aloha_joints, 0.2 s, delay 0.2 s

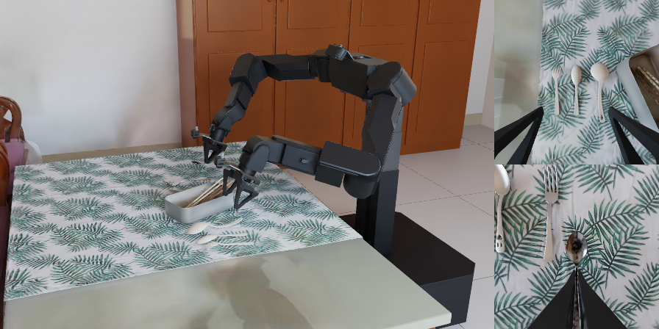R joints -78 49 108 -100 -103 -46 31, 481 -277 57, 40 1 -92, 6 -100 2, 4. L joints 48 -36 -48 89 48 37 -75, 563 257 127, 49 0 -87, 1 -100 1, 98. Camera 1042 1681 782, -33 -88 -34, -94 35 0
[0.841, -0.627, -0.832, 1.549, 0.840, 0.643, -1.306, 0.98, -1.356, 0.852, 1.879, -1.747, -1.796, -0.802, 0.536, 0.04]

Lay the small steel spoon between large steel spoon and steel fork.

[0.841, -0.627, -0.832, 1.549, 0.840, 0.643, -1.306, 1.00, -1.421, 0.882, 1.878, -1.818, -1.806, -0.836, 0.582, 0.00]
